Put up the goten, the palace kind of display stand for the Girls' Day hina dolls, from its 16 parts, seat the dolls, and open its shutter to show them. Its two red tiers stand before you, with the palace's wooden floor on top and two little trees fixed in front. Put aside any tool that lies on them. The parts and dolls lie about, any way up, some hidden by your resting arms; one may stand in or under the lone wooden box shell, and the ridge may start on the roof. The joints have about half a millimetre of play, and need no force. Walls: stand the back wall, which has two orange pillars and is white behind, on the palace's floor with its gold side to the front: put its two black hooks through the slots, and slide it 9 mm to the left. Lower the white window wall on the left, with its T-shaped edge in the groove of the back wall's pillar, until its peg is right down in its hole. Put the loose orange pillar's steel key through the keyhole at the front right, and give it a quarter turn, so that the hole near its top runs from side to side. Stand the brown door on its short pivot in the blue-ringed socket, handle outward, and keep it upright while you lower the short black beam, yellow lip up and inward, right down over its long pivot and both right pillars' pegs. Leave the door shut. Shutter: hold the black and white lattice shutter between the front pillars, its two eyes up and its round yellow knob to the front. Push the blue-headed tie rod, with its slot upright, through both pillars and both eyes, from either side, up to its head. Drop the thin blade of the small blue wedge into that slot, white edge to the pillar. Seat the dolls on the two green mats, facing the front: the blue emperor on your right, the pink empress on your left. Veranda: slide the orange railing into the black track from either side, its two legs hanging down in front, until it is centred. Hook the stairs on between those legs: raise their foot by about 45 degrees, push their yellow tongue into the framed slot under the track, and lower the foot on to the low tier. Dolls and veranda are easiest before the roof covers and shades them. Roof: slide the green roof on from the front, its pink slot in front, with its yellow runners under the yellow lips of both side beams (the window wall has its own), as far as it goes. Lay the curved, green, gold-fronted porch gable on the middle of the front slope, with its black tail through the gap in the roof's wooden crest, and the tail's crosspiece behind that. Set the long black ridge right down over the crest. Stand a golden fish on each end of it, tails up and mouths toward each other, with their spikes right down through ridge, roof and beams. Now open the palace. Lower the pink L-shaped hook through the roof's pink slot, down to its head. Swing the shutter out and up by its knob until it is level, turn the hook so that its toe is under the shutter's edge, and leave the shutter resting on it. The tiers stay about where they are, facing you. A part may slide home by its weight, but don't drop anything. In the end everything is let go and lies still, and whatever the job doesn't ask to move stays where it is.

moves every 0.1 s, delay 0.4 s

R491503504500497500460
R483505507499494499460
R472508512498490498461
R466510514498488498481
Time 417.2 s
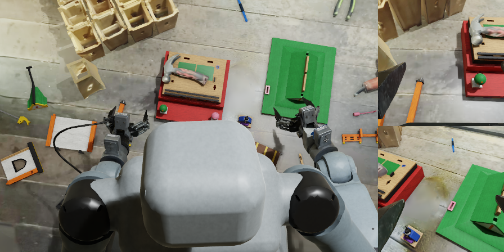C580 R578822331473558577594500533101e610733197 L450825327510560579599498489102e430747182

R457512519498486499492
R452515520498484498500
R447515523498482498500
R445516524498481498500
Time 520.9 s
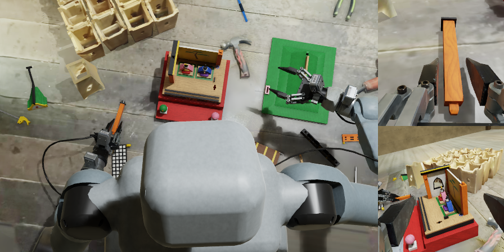C580 R564808347411519541543510590080e629739245 L429880326526547584596496473031e413767215

L499500500500500500485
L499500500500500500485
hold
hold
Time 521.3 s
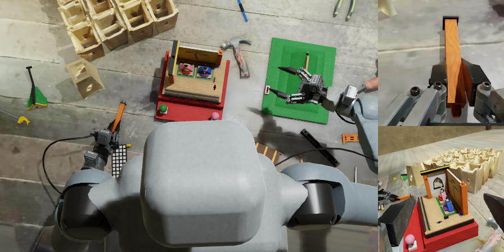C580 R564808347411519541543510590080e629739245 L429880326526548584596495473016e413766215

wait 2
L506492502
L513483503
L522474506503504502490
L526471508504508504490
L529471509507515509490
L531470508510520513490
L527470508511522514490
L526470508512522515490
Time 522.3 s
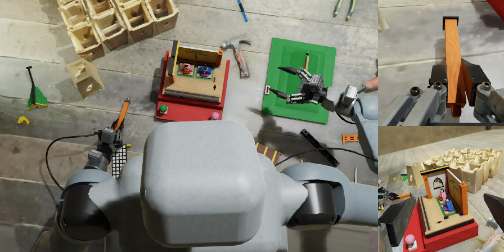C580 R564808347411519541543510590080e629739245 L436873328528547583595499468016e411764212

L525471510513522515490e485493507
L526470510513522515490
L524471510514522515490
L524472510514521515490
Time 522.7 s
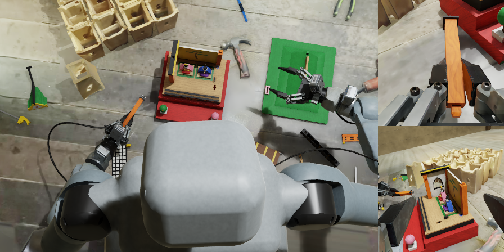C580 R564808347411519541543510590080e629739245 L448861331546543578575528440016e403760214

L525474509515521514490
L525474509515522514490
L524475509515522514490
L524475509516522513490e480492524
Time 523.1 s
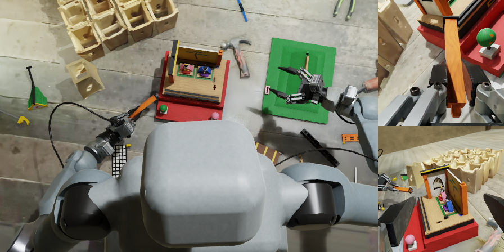C580 R564808347411519541543510590080e629739245 L458850334560540569545554429016e397757218

L525477508517521512490e481493527
L525479507516522512490
L526481506516522511490
L524481509517522511490
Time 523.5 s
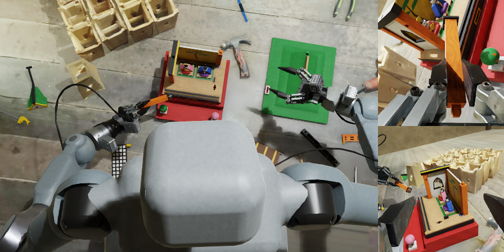C580 R564808347411519541543510590080e629739245 L466843337570540559514573433016e392756225

L524483508517522511490e487494535
L523483508518522510490e486492539
L523486507518523510490
L525488506517523509490
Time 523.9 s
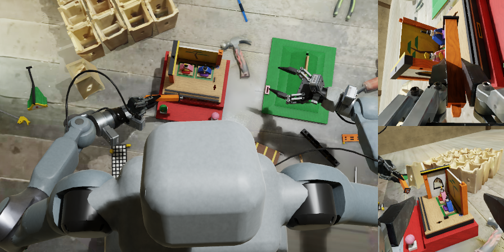C580 R564808347411519541543510590080e629739245 L476835339580542542478587456016e387754237

L524488508517523508490e497496541
L523490508517523507490e496492545
L520493507518523508490
L521495506518523508490
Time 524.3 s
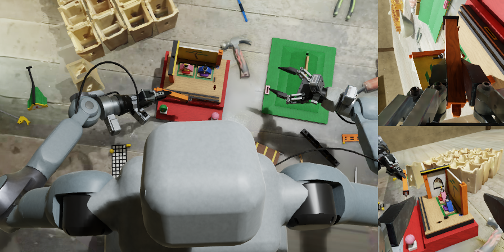C580 R564808347411519541543510590080e629739245 L484831341585545528457589486016e384753250

L524494507517523507490
L523495508517523506490e505488547
L522497508518523506490e505484549
L520500506518523508490
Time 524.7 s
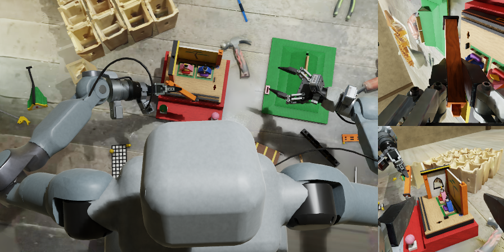C580 R564808347411519541543510590080e629739245 L493828343586550511449582525016e385751266

L521500506518523508490
L522499507518523507490
L521501507518522507490e515484541
L521501507518522508490e516482541
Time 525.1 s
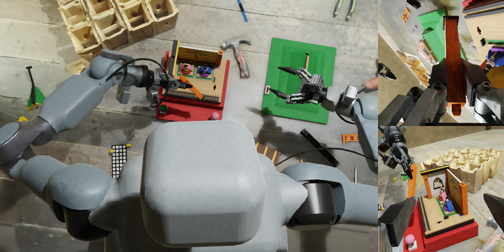C580 R564808347411519541543510590080e629739245 L503827346581559495457564564016e389748284

L520503506519523509490
L522502507519522509490
L520504506518520509490
L520503505517520509490
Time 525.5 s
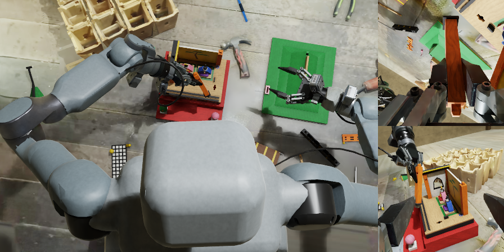C580 R564808347411519541543510590080e629739245 L510828348572568489473542587016e395744297

L518503503514517508490e522482529
L517503503512514507490e521481527
L508517502508510506490
L506527500505506503490
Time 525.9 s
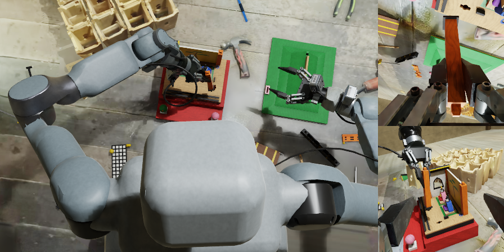C580 R564808347411519541543510590080e629739245 L517830352558580489497515599016e403739310

L500529500503503502490
L500524499501502502490e511498507
L501512500e508494508
L499504501
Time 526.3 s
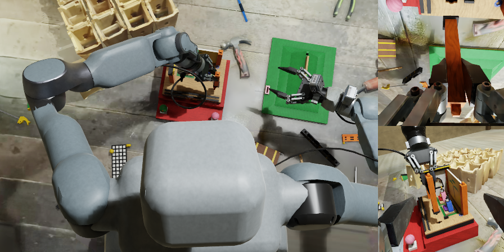C580 R564808347411519541543510590080e629739245 L523837353551586492512502599016e411735318

hold
hold
hold
L499501499
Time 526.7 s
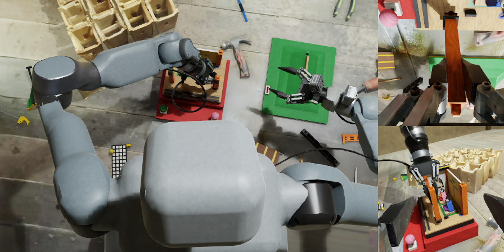C580 R564808347411519541543510590080e629739245 L523841353550586492513502599016e414735319

L498501498
L498501499
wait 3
L499501499
L499502499
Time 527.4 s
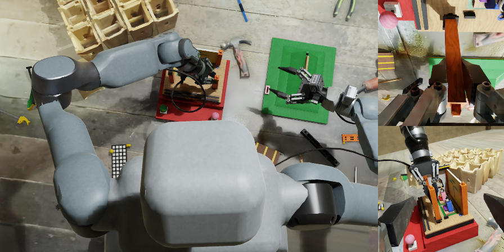C580 R564808347411519541543510590080e629739245 L522842353550586492513502599016e414735319

L499503499
L500504500
L500504501e502495504
L501503501e503494505
L499505500
L500506500
L500506499
L500505499
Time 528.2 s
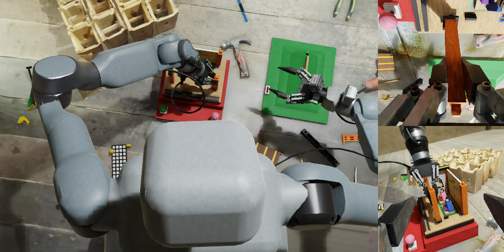C580 R564808347411519541543510590080e629739245 L522843353550586492513502599016e414735320

L500505500
L500505500
L500503499
Le501496503
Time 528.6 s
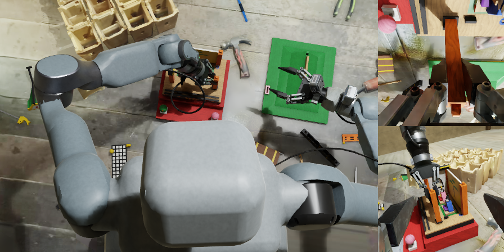C580 R564808347411519541543510590080e629739245 L522844353550586492513502599016e415735320

Le501496503
hold
hold
hold
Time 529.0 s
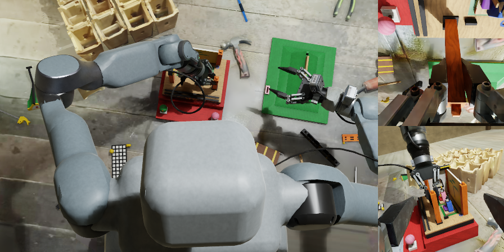C580 R564808347411519541543510590080e629739245 L522845353550586492512502599016e416735320

hold
L500500500
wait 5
L500500500500492500490
L500500500500484500490
L500500499500480499490
L500500500500480499490
L500500499500481500490
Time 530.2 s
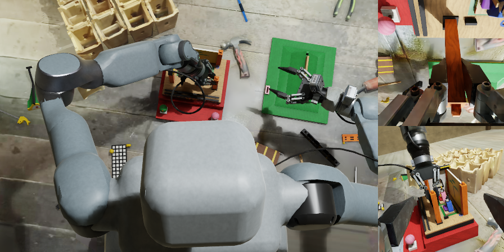C580 R564808347411519541543510590080e629739245 L523845353550586494509502600016e415735319

L500500499500481500490e493514486
L500500499501480500490e495513487
L500500499501481500490
L500500499500481500490
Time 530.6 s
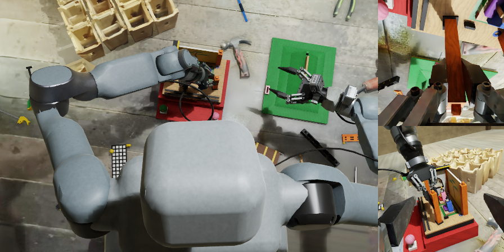C580 R564808347411519541543510590080e629739245 L523845353550586508480502598016e410741313

L500500499500480499490
L500500499500480499490e504513490
L500500499500480500490e506508496
L500500499500482501490
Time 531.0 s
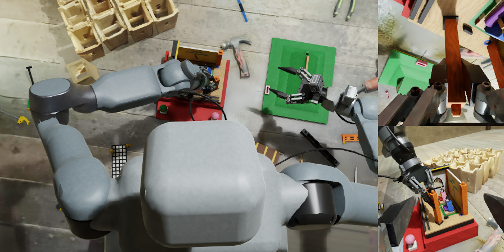C580 R564808347411519541543510590080e629739245 L523845354545586522453502588016e410747307

L501500499500482500490
L500500499500480499490
L500500499500480499490e514512494
L501500499500480499490e516509498
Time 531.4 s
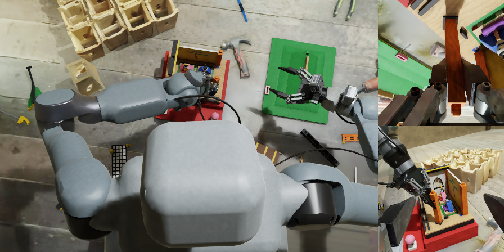C580 R564808347411519541543510590080e629739245 L522845354537586534430501572016e412754302

L501500499500481500490
L501500499500481500490
L501500500500481499490
L501500500499480499490
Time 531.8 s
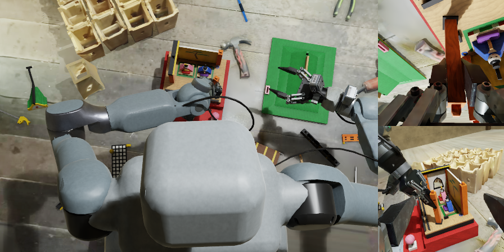C580 R564808347411519541543510590080e629739245 L522845354526586544413502549016e418761297

L501500500499480499490
L501500500500488499490
L501500500500496500490
hold
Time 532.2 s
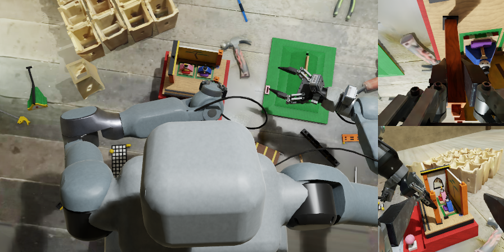C580 R564808347411519541543510590080e629739245 L522845354513586549403501523016e426767294

hold
hold
hold
hold
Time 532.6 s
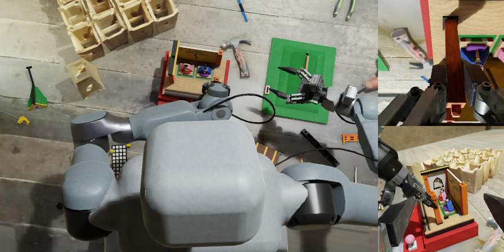C580 R564808347411519541543510590080e629739245 L522845354507586550401501513016e430769292

hold
L501500500500500499514
L501500500500500499511
L500500500500500500509
L498499501
L498499501
L499499502
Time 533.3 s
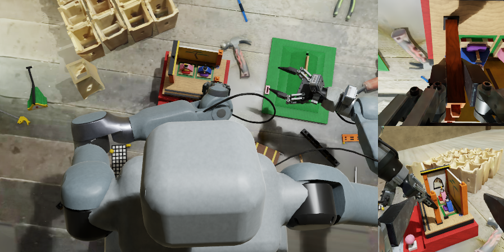C580 R564808347411519541543510590080e629739245 L522846354508586550401502513024e431769292

L499499502
L497494493
L495489485500499499500
L493485476499498498507
L491483472499498498507
L481488470495492494505
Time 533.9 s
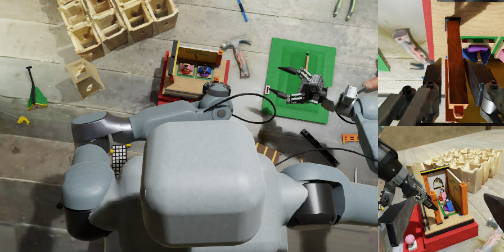C580 R564808347411519541543510590080e629739245 L522845353508586550401501513025e430770291

L469496468491487490500
L457502470489482488500
L455504470488480486500
L453505470488479486500
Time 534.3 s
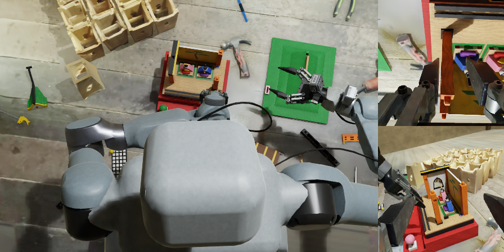C580 R564808347411519541543510590080e629739245 L518840342509588547400507507031e422770285

L451505470489478487500
L451506469489477488500
L450506469488477489500
L450506469488476490500
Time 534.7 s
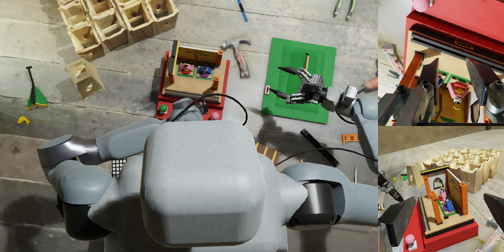C580 R564808347411519541543510590080e629739245 L500842329515593534406524477031e405767271

L448507470489476492500
L448508468489476493500
L447508468490475493500
L446508468490475494500
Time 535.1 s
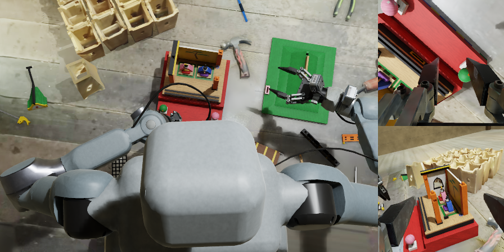C580 R564808347411519541543510590080e629739245 L481845316522595523424531443031e388756254

L445509466489475496500
L444509467490474498500
L443510466490474498500
L442511464490474500500
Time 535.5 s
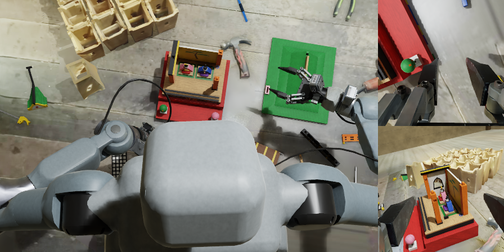C580 R564808347411519541543510590080e629739245 L461849302527595516454527416031e376740242

L440511465491474501500e488458493
L442511463491474502500e490461498
L441511463491475504500
L442510463491476506500
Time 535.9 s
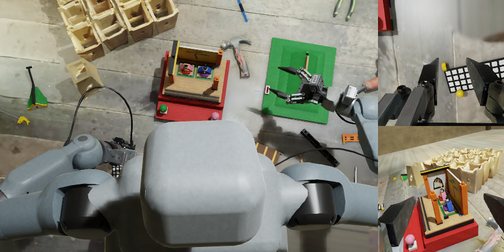C580 R564808347411519541543510590080e629739245 L440852289526596513491515402031e368722236

L442510463492476506500
L443510463492476507500
L443510462492477509500
L449509467494480509500
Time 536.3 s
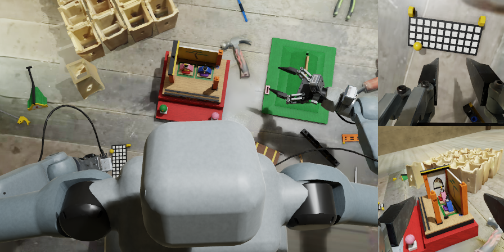C580 R564808347411519541543510590080e629739245 L418856275519598509529503404031e364707237

L454508470495483508500
L467516479496488506500
L477524485497493505500
L486522493499495503500
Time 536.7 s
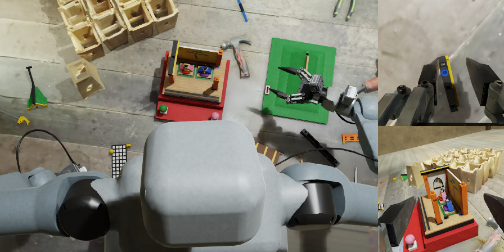C580 R564808347411519541543510590080e629739245 L397860261507600504560499420031e363701240

L487516498499496503500
L492508498
L497503500
hold
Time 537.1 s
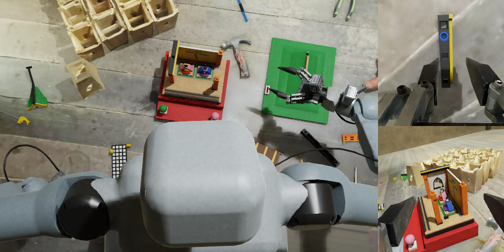C580 R564808347411519541543510590080e629739245 L388867254500600501570500429031e364705235

hold
hold
hold
hold
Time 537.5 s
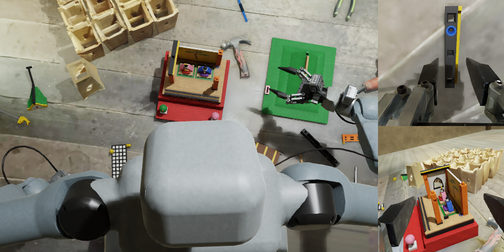C580 R564808347411519541543510590080e629739245 L386869254499600500572501430031e365708231

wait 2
L499503499
L499506499501500500500
L499507499
L500505499
L499505501501500499500
L500507500
L499508499
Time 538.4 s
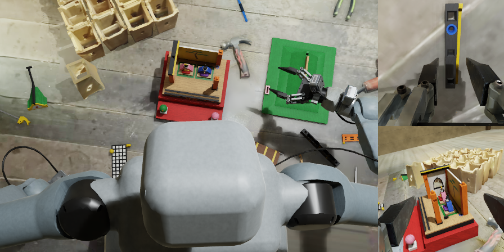C580 R564808347411519541543510590080e629739245 L386871254498600500571501430031e366710230

L500505499
L499505500
L500506501
L501506501
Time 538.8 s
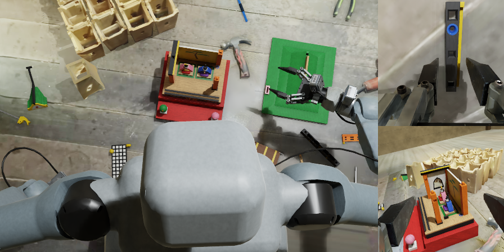C580 R564808347411519541543510590080e629739245 L385874253499600501571501430031e367712228

L500507501
L500507500
L500506500
L500507500
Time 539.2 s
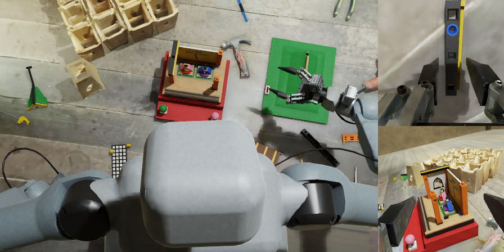C580 R564808347411519541543510590080e629739245 L385876254499600501571501430031e368715227

L500507500
L500506500
L500503500501500500468
L500501500501500500468
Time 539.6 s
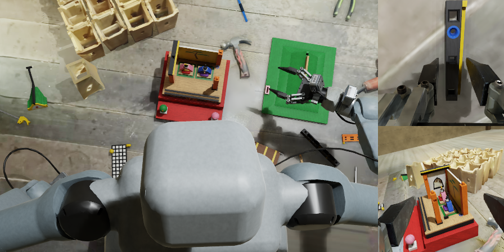C580 R564808347411519541543510590080e629739245 L385878254499600501571501430031e369717225

L500501499500500500479
L500501499500500500486
L500501499500500500486
L500500500500500500486
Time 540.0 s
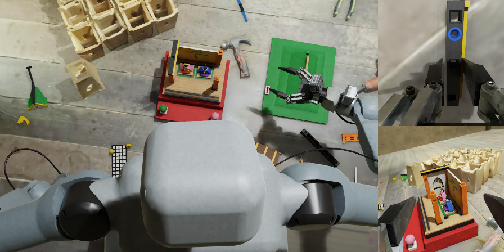C580 R564808347411519541543510590080e629739245 L385880254499600502571502430015e369719225

hold
hold
hold
hold
L501500499
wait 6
R492504494498498500460 L504490501500499498490
R484507488496496500460 L507481503500498497490
R472510480494494500466 L513470511501498495490
R466512476493493500485 L521465513501498493490
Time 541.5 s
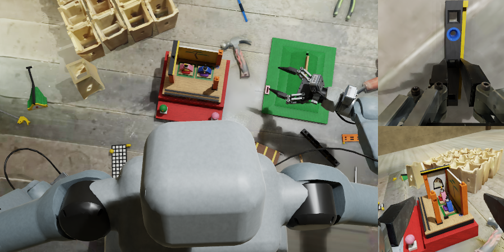C580 R564808347411519541543510590075e629740245 L386879253500600501572501430015e368716226

R458515470491491501495 L535464520501498489490
R453517466490490501500 L547466525501497484490
R449518463489489501500 L553466529502497481490
R448518462489489501500 L552466529502498481490
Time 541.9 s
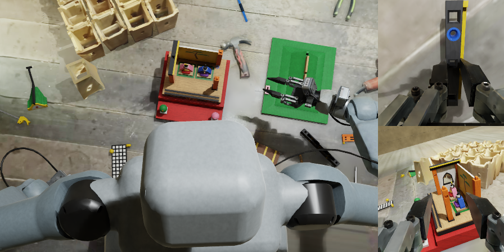C580 R555812340408522533537517591037e628741245 L389870256506600502574497433015e366709231

R451516466490490501500e485521502 L554468529502500481490
R454515470491491501500e483522502 L554469531503501480490
R459511482495494501500 L555471534504503480490
R463509491497497501500 L554474536504504480490
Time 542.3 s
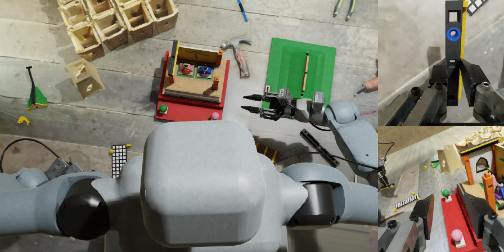C580 R536821325405525515523531592036e625746246 L409856266530595504574479436015e363700241

R473506497 L555477537505505480490
R480505497 L553480540506506481490
R490503499 L555484539506509482490
R496500500 L556486538506510483490
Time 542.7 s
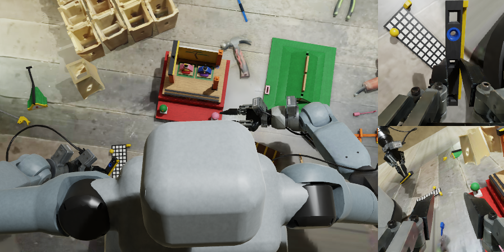C580 R519826317403526505515540591036e620753247 L432844276556582503562460432015e364704240

L557490539506512484490
L557494538506514486490
L557498539506515488490
L556500538507516489490
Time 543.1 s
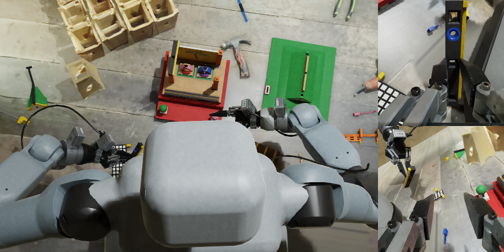C580 R514827316403525504514540590036e617755247 L456837289576564500541451423015e371726232

L552503535507516491490
L548505532506515494490
L538505526505512496490
L531503522504510497490
